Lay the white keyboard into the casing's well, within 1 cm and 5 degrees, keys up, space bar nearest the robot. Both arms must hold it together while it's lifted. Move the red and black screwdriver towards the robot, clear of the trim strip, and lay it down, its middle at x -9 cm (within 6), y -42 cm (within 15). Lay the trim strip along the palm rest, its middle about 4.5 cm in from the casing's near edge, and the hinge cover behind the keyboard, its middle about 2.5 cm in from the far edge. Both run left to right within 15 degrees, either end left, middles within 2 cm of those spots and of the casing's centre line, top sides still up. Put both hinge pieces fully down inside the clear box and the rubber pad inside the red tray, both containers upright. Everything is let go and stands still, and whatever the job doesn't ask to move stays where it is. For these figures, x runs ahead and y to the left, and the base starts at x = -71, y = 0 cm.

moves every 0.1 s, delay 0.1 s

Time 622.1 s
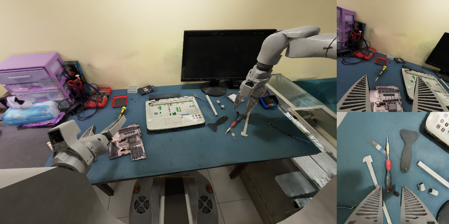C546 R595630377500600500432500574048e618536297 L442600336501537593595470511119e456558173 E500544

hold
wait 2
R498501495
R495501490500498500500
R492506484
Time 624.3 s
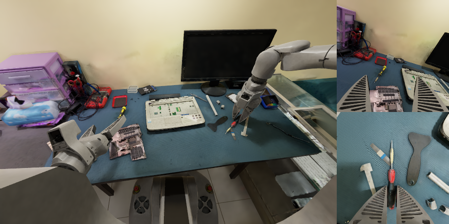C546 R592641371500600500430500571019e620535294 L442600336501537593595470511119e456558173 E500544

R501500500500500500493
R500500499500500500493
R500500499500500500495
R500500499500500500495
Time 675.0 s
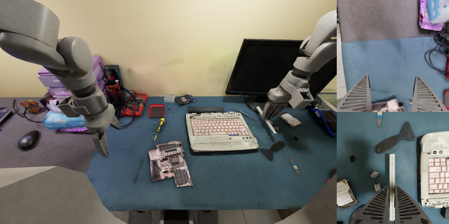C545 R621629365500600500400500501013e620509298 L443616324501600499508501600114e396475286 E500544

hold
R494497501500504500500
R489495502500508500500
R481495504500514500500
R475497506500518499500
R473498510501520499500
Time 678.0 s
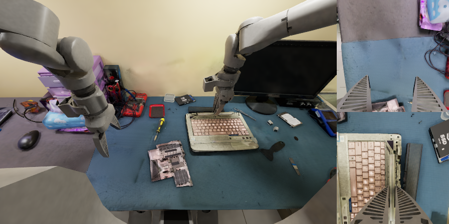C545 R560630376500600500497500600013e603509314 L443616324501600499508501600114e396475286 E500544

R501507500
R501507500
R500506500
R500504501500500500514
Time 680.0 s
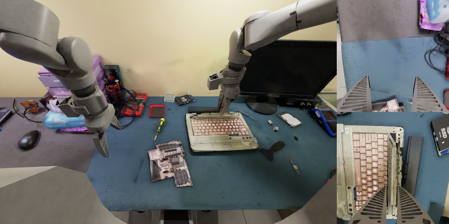C545 R570626375506600500495500600024e606505312 L443616324501600499508501600114e396475286 E500544

R534498498501497494500
R534498498501497494500e512500490
R534499497501497494500e513502489
R534501496501499494505
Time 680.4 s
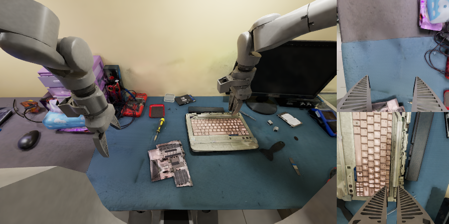C545 R584626374515599502490500599024e610503308 L443616324501600499508501600114e396475286 E500544

R536500496501499494505
R536498498502498494500
R534498498502497494500
R533499498501497494500
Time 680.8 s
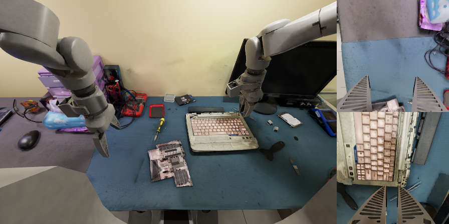C545 R599627372524597503488500599028e613503305 L443616324501600499508501600114e396475286 E500544

R533499499501497494500
R534499498502497495500
R533499498502497495500e511502487
R532499498501498494505e510504488
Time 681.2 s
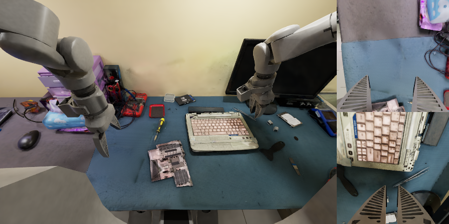C545 R612627371532595506483499599028e616502301 L443616324501600499508500600114e396475286 E500544

R533500496501498494505
R522501496500499497500
R518499499501499497500
R521499500501498496500
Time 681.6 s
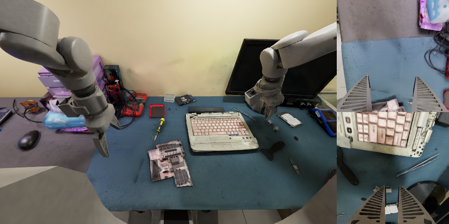C545 R622627370538592507481500598032e619503298 L443616324501600499508500600114e396475286 E500544

R521500499501499496500e508507491
R512499501e508509492
R510504496500500499500
R511504497
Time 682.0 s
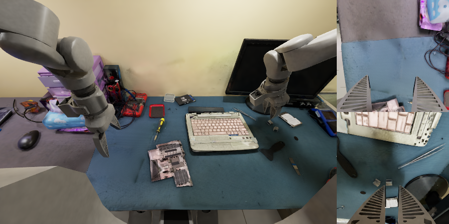C545 R628627370541591508480500598032e621505296 L443616324501600499508500600114e396475286 E500544

R511504498500499498500
R509503500
R507503499e505508494
R507502499501499499500e505509493
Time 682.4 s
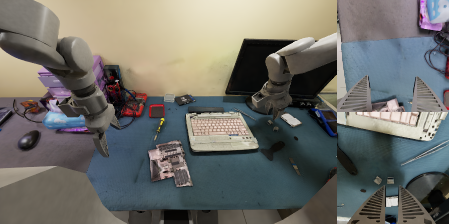C545 R631628369543590509479500598032e622506295 L443616324501600499508500600114e396475286 E500544

R506504496
R507503497500500499500
R507501500
R505501500
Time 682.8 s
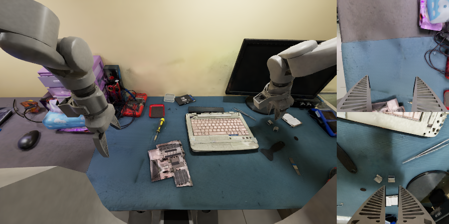C545 R634629369544589509479500598032e623508293 L443616324501600499508500600114e396475286 E500544

R502501500
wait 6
R501506499501499497500
R502512499501499494500
R501521498500499494500
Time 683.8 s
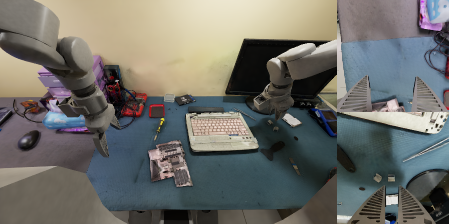C545 R635631368547588511478500598032e622509295 L443616324501600499508500600114e396475286 E500544

R499526500500499496500
R500521499e498519505
R500515498e500515501
R502509496500501500495
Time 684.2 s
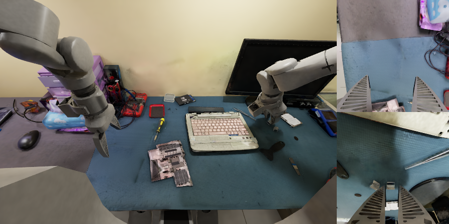C545 R635639369550586511477501597032e621514298 L443616324501600499508500600114e396475286 E500544

R501503499500501500495
R500499501501501500494
R499499501500500500494
R499499501500500500494
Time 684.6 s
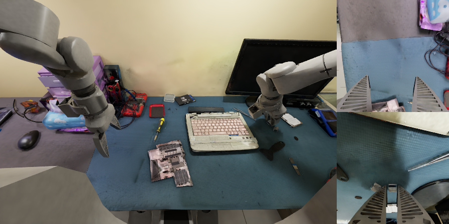C545 R635640368550586511477500597022e621516298 L443616324501600499508500600114e396475286 E500544

R499499501500500500494
R499499501500500500494
R499499500500500500495
R499500500500500500495
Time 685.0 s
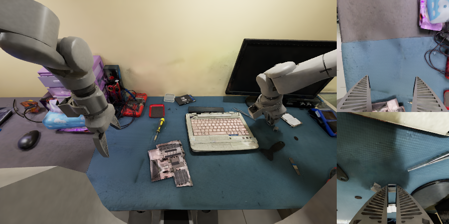C545 R635640368550586511477500597020e621515298 L443616324501600499508500600114e396475286 E500544

R499497500500500500507
R499494500
R500475501
R501457500
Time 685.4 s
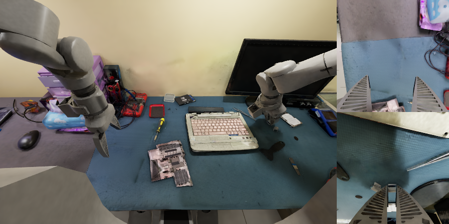C545 R635637367551586510478502597020e621513297 L443616324501600499508500600114e396475286 E500544

R500466505
R499485506
hold
hold
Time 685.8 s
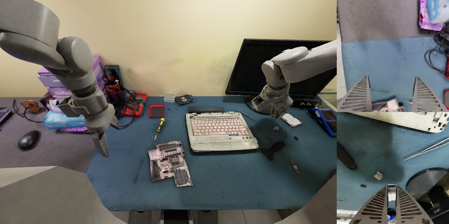C545 R635628369550586511478500597020e622509295 L443616324501600499508500600114e396475286 E500544

hold
R492500503500498500500
R484500507500496500500
R474500511500493500500
R469501513500492500500
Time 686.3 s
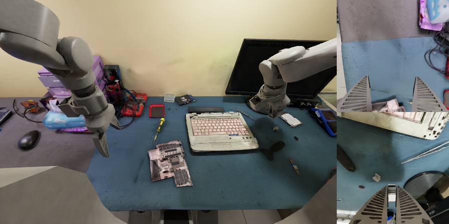C545 R629628371549586514473500596020e620508297 L443616324501600499508500600114e396475286 E500544

R466501515500491500500
R466501515500491500500
R465501514500491500500
R465501514500491499500
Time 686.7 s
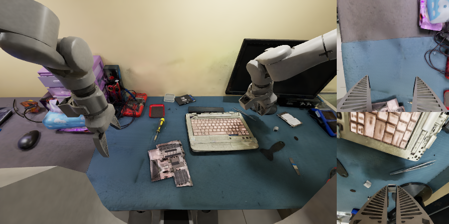C545 R616628376547586519461500592020e616508302 L443616324501600499508500600114e396475286 E500544

R465502515500491499500
R465502515500492500500
R466502514500492500500
R466502513500491500500
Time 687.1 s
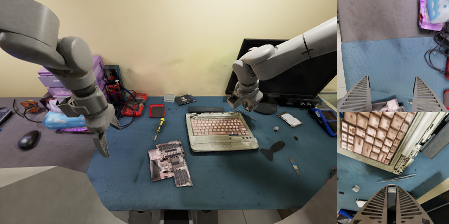C545 R604627382545586524452500588020e611508308 L443616324501600499508500600114e396475286 E500544

R465502514500491500500
R464502515500491500500
R464502515500491500500
R464502514500491500500
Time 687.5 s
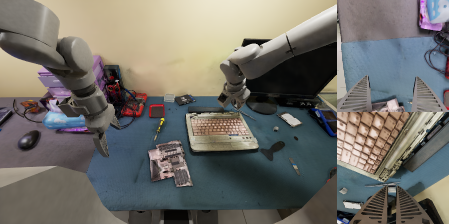C545 R588627388542586530441500581020e605508313 L443616324501600499508500600114e396475286 E500544

R464502514500491500500
R464502514500490500500
R464502515500490500500
R464502515500491500500
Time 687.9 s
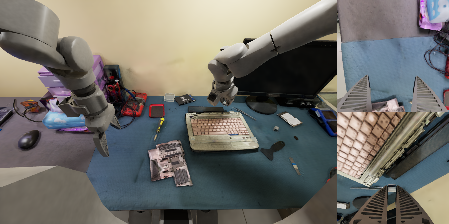C545 R575627394538586535432500573020e598509318 L443616324501600499508500600114e396475286 E500544

R464502515500491500500
R464502514500491500500
R463502514500491500500
R463502514499491500500
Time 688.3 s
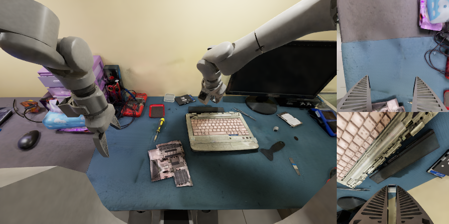C545 R561627400533586540424500565020e591510321 L443616324501600499508500600114e396475286 E500544

R463502514499491500500
R463502514500491500500
R463503513500491500500
R463503513500491500500
